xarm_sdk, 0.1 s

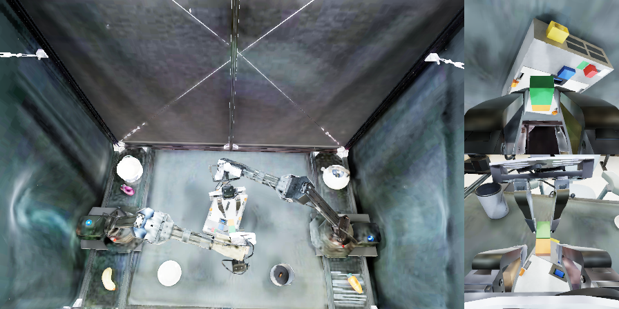R 46 -5 149, -83 -17 -53, -19 98 -2, 40. L -20 -14 122, 43 12 -89, -18 98 5, 24. Camera -227 6 1251, 45 -1 -89, 2 -100 2
right.set_servo_cartesian([45.9, -4.6, 149.5, -177.7, -57.9, -171.2])
right.set_gripper_position(553)
left.set_servo_cartesian([-19.6, -14.2, 122.3, 177.0, 26.6, -171.2])
left.set_gripper_position(336)

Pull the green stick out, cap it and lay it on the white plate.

right.set_servo_cartesian([67.4, -27.3, 172.4, -177.2, -57.9, -173.2])
right.set_gripper_position(556)
left.set_servo_cartesian([-25.9, -16.2, 123.4, 177.5, 26.3, -171.2])
left.set_gripper_position(145)
